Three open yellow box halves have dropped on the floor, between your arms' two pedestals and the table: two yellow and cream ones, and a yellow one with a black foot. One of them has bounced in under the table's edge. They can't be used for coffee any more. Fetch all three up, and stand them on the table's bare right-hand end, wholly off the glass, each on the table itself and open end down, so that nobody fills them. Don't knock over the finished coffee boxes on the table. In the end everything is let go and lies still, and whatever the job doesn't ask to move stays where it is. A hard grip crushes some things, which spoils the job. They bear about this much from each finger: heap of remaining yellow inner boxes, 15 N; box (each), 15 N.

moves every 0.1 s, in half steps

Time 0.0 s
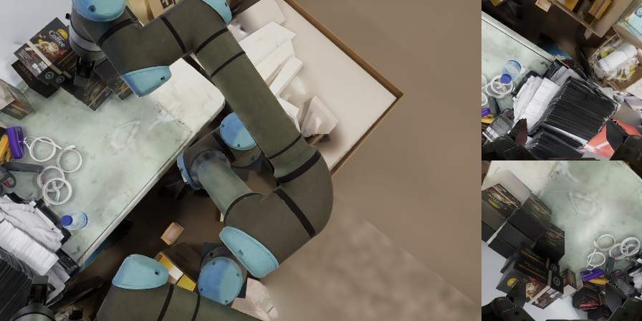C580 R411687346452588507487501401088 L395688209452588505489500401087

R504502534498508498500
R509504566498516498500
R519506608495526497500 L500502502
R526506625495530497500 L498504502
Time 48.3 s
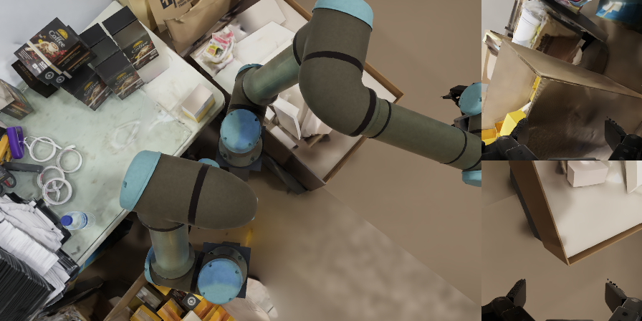C580 R660745335492593536459464584088 L447812237458557429502579562085

L404442457443564523500
L417438490443560519500
L426438506442558517500
L441440532442554515500
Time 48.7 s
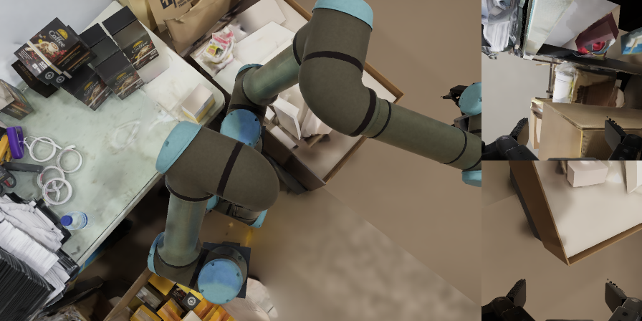C580 R660745335492593536459464584088 L432801235426524437508596526085

L447440543440554516500
L465442560434550517500
L474442568430548520500
L492450577432544519500
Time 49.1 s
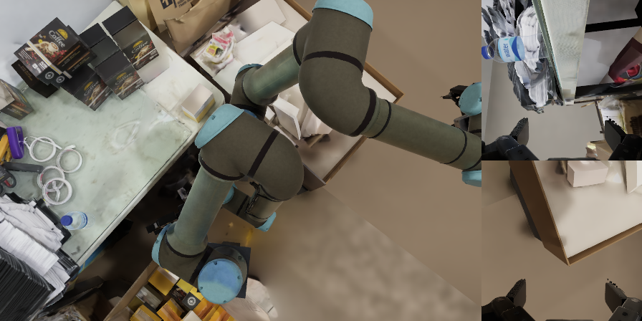C580 R660745335492593536459464584088 L425790245409492460499599483085

L501454579436540518500
L520460592437538520500
L532462600437538522500
L541470598441536524500
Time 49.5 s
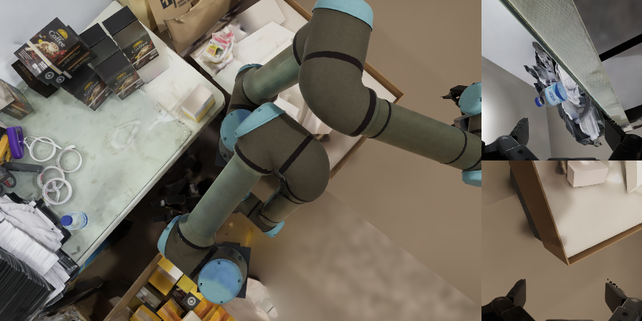C580 R660745335492593536459464584088 L429783262405469492478583448085

L541478586447530522500
L533488563461520520500
L525492544470512516500
L512496522485506509500
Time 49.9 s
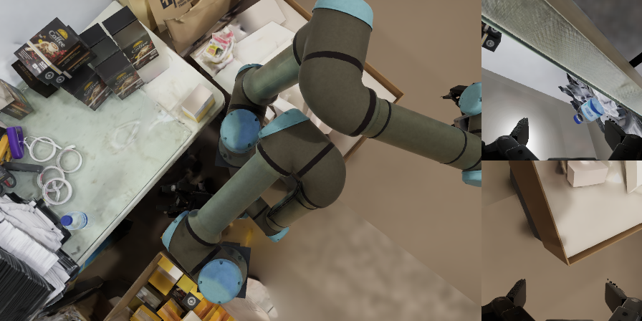C580 R660745335492593536459464584088 L434780273410459511462565434085

L506498509493502503500
hold
hold
hold
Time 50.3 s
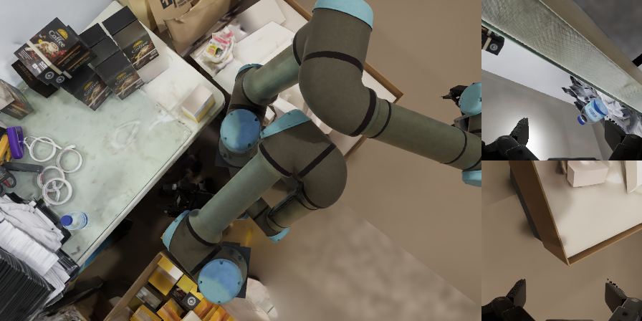C580 R660745335492593536459464584088 L435780273410458513461563433085

hold
L510500518487506507500
L521500537472508516500
L538512562452512528500
L545524573442510536500
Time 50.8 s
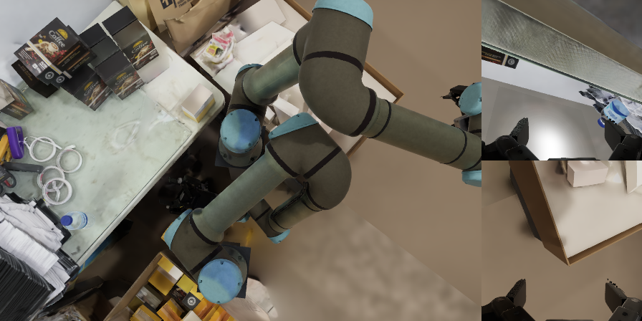C580 R660745335492593536459464584088 L439781281416452526451544424085

L554550587430510540500
L556568591425508543500
L555596593422508541500
L550612592422508539500
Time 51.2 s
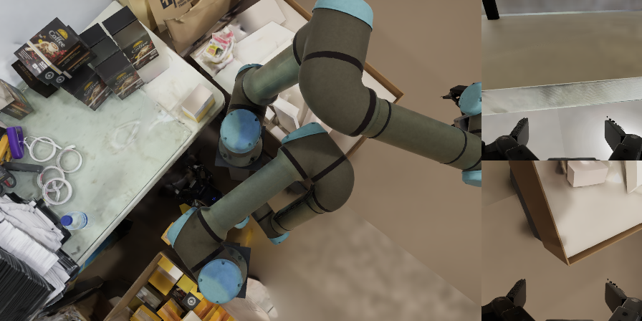C580 R660745335492593536459464584088 L449794297432451554442491419085

L539636586423506533500
L532648581420506528500
L520664563422506519500
L514668552425506514500
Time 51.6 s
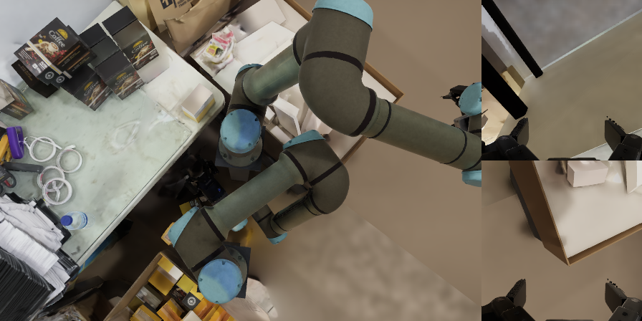C580 R660745335492593536459464584088 L455822311441474577444444438085

L510674533428506508500
L506676521430504505500
L509660506437506502500
L506612497457500500500
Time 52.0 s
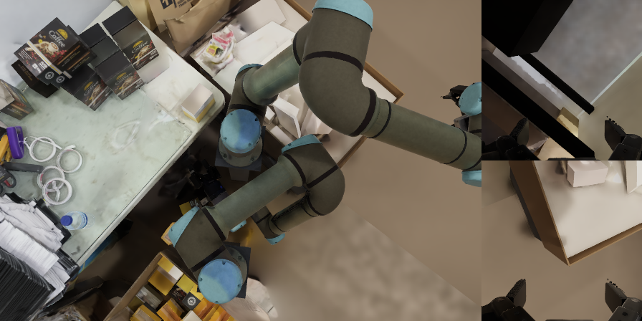C580 R660745335492593536459464584088 L456852315444507583445423469085

L506616487455498500500
L508642476447498502500
L509674464434502505500
L505670450432502509500
